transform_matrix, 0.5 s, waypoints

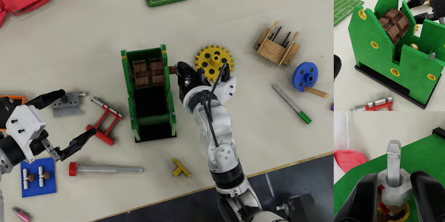R 407 -72 121, 86 10 -51, -52 10 -85, 25. L 341 151 229, 39 -86 -32, -91 -41 0, 81. Camera 149 32 835, 24 -7 -97, -27 -96 0
right matrix: 0.033 -0.517 0.855 0.407 -0.990 0.099 0.098 -0.072 -0.135 -0.850 -0.509 0.121; gripper: 0.025
left matrix: 0.131 -0.910 0.392 0.341 -0.296 -0.414 -0.861 0.151 0.946 -0.003 -0.324 0.229; gripper: 0.081

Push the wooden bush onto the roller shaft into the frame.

right matrix: 0.035 -0.562 0.827 0.405 -0.988 0.105 0.113 -0.063 -0.151 -0.821 -0.551 0.122; gripper: 0.000
left matrix: 0.130 -0.910 0.394 0.341 -0.296 -0.415 -0.860 0.151 0.946 -0.005 -0.324 0.229; gripper: 0.082
